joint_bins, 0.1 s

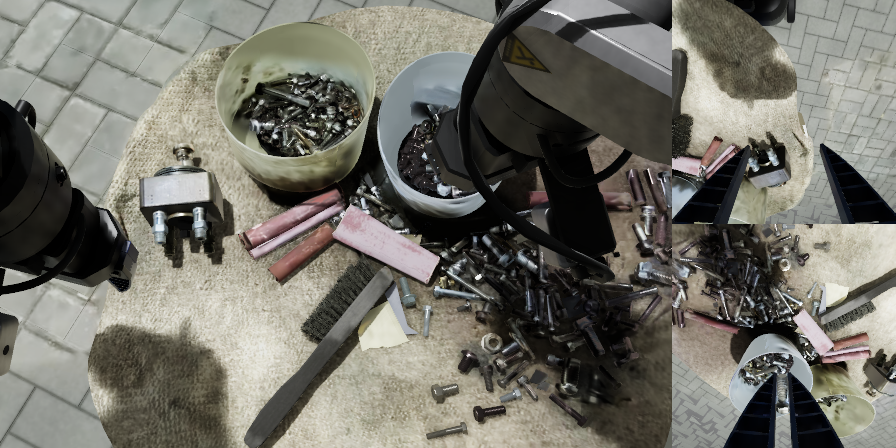R joints -110 -51 83 -90 75 -80 -60, 416 -67 187, 7 3 -100, -56 83 -1, 10. L joints -104 94 -92 -132 -77 -74 31, 273 250 144, 0 0 -100, -1 100 0, 69. Camera 134 -5 767, 34 8 -94, 22 -98 0

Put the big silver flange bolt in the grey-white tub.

126 135 135 141 127 133 123 0 128 128 128 128 128 128 128 175
